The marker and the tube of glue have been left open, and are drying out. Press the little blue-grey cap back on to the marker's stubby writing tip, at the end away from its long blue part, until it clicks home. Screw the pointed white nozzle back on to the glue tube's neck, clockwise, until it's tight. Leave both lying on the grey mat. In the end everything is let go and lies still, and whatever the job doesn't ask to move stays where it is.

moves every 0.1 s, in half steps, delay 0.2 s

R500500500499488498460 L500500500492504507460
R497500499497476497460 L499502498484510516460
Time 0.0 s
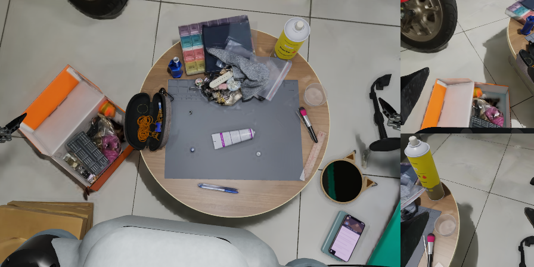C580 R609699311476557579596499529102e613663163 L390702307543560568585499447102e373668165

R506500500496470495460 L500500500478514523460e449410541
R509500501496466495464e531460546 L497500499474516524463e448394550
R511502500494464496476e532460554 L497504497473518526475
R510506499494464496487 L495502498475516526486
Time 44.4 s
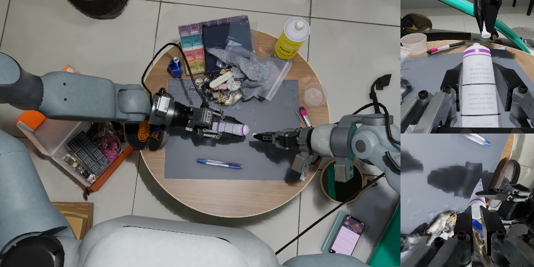C580 R534737289424563515435430470010e625630219 L528742295595526480480500402032e395657300

R496494508e495486515 L494496502
R496494508501502502491e495484515 L495498504499502498490
R496492508 L495498504
R498494507 L496498506501500497490e489512493
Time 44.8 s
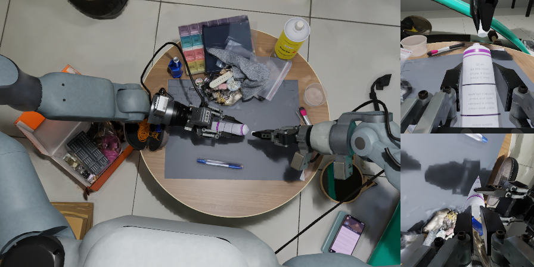C580 R533736291424563515436429470010e625628221 L527742295595525479479500402032e394658299

R497492510 L496496501e488512491
R497492510 L494498502499500498490
R496494506501500502491 L496498501
R499498503 L497500503
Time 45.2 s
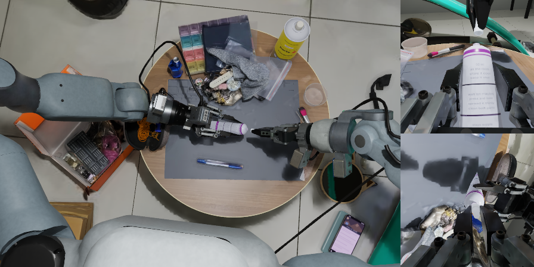C580 R532734292423562516436429470010e624627222 L526741295595523479478501402032e393659298

L498500505
L497500503
hold
hold
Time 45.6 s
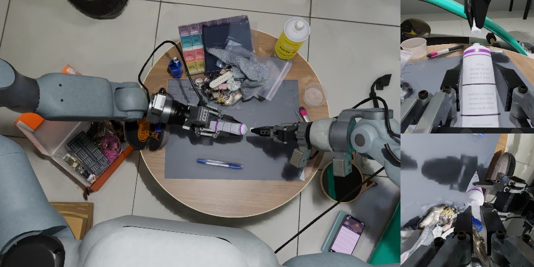C580 R532734292423562516437429470010e624627223 L526741295595523478478500403032e392659298

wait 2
R497504503
R495508504
R492510503
R492508501
R494506500
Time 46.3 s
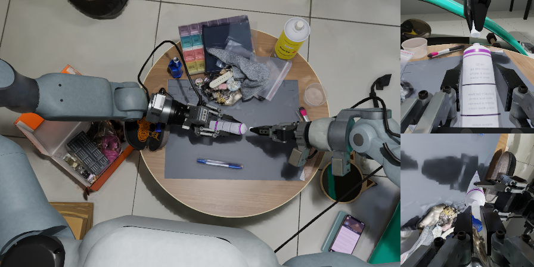C580 R531735293423561516437428470010e624627224 L526741295595523479478501402032e392659298

R494506500
R494504500
R496504499
R496504499
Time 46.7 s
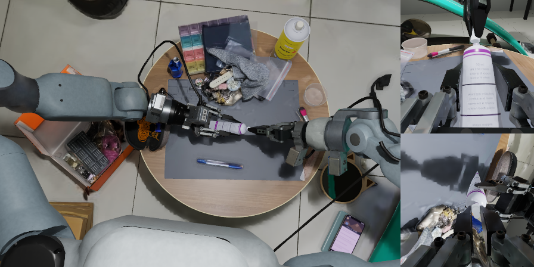C580 R530736293423561516437428470010e624627226 L526741295595523479478501402032e392659298

R496504499
R496504499
R497504499
R497504499
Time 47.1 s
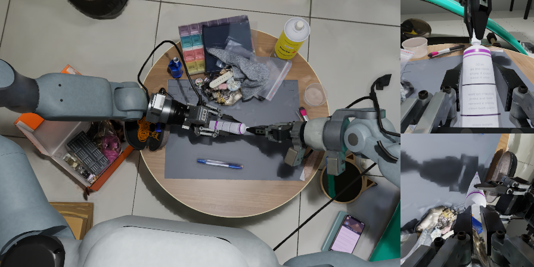C580 R529736293422561516437428470010e623627227 L526741295595523479478501402032e392659298

R496504499
R496504499
hold
hold
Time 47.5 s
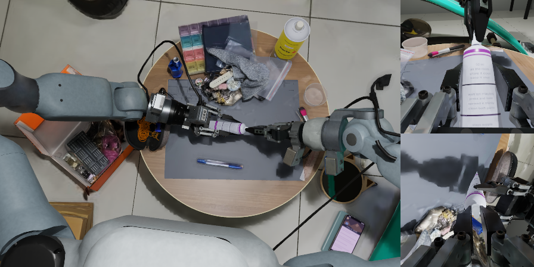C580 R528737293423561516437428470010e623627228 L526741295595523479478501402032e392659298

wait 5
R500500500488508502491
R500500500474518505491
R500500500470522504491
R499500498472524504491
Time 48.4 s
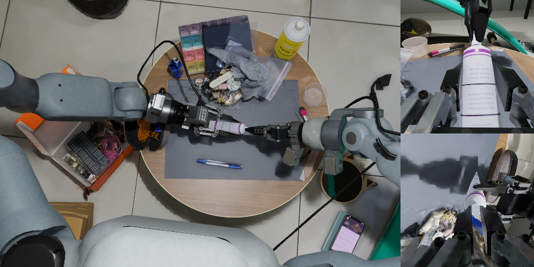C580 R528737293422561516437426478010e623627229 L526741295595523479478500402032e392659298

R499500498472524506491
R497500499472522506491
R497500499472522504491e488478521
R499500498472522504491e485474524 L503498497
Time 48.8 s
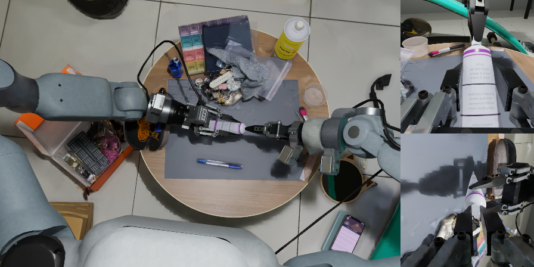C580 R528737293423561516438421505010e622625230 L526741296595523479478501402032e392659298

R499500496472522506491 L503498497
R499500496470522506491 L503498497
R499500496470522506491 L503498497
R499500498472522504491 L501496497
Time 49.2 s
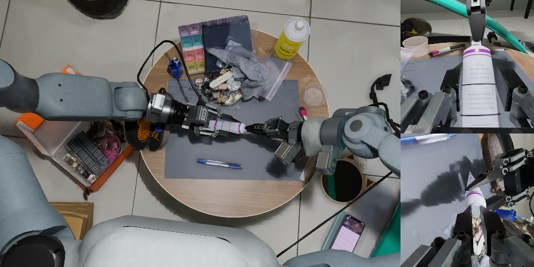C580 R528737293423562517445423532010e620621233 L526741296595523479478500402032e392659298

R499500498472522504491e481474524 L502496499
R499498498472522506491 L501496497
R499500498470522506491 L501498497
R499500498470522506491
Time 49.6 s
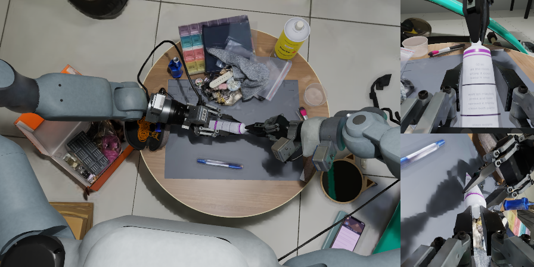C580 R527736293424562517456431557010e617618237 L526741296595523479478500402032e392659298

R499500498472522506491
R499500498472522504491
R499500498472522504491
R499500498472522506491e500500500
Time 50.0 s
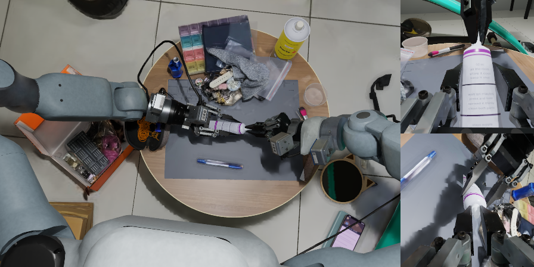C580 R527736293423562516470443577010e615614241 L526741296595523479478500402032e392659298

R499500498470522506491e507506491
R499498498470522506491
R500500500472522506491
R500500500472522506491
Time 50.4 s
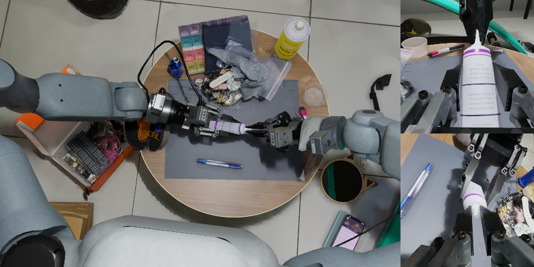C580 R527736293424563516487461591010e613613242 L526741295595523479478501402032e392659298

R500500500472522504491e509508488
R499500498472522504491e515514482
R498498501472524506491
R498500501470524506491
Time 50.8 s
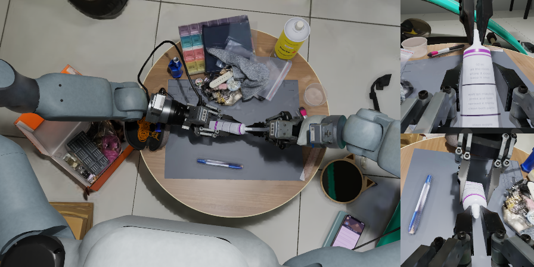C580 R527736293424563515504481598010e613613243 L526741295595523479478500402032e392659298

R498500501470524506491
R499500498472522506491
R499498498472522506491
R500498500472522506491
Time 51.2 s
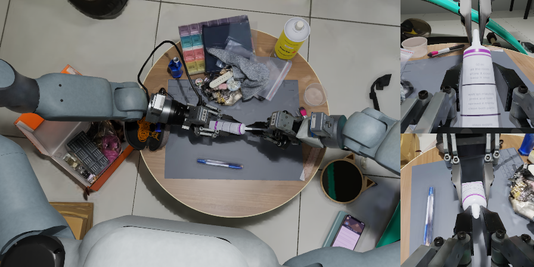C580 R527735294424563515522503598010e613613243 L526741295595523479478501402032e392659298

R498500501472522506491
R498500501472524506491
R500500500500500500491
R500500500500500500491
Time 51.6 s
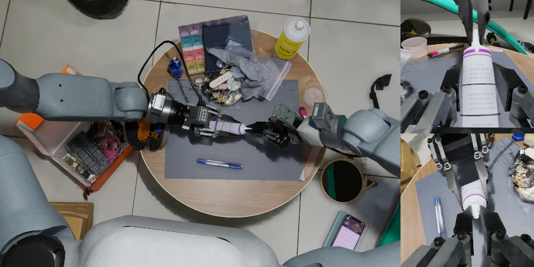C580 R527735294424563515537524590010e613613243 L526741295595523479478500402032e392659298

R501500502494506500491
hold
hold
hold
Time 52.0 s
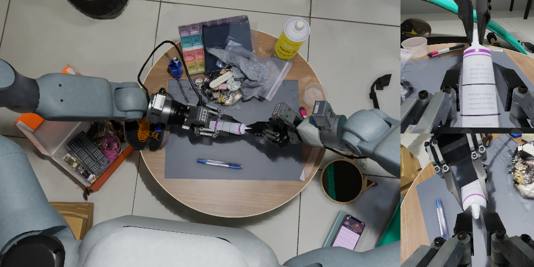C580 R527735294424563515539526588010e613613243 L526741295595523479478500402032e392659298

hold
R500500500486510503491
R500500500474522505491
R501500502484514503491
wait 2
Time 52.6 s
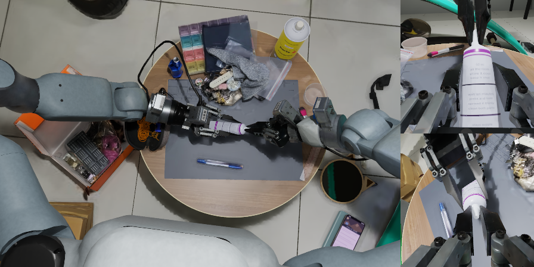C580 R527735294424564515546536581010e613613243 L526741295595523479478500402032e392659298

hold
R500500500500500500520
R502498499500500500520
R506494500500500500517 L496504501
R511490496500500500506 L495510504
